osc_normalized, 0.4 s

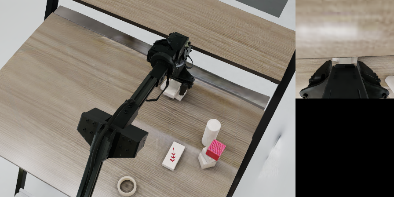R 450 15 49, -3 0 -100, 0 -100 0, 55. Camera 14 -162 841, 41 23 -88, 49 -87 0

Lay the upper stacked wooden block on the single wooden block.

[-0.009, 0.000, 0.118, 0.000, -0.006, 0.000, -0.99]
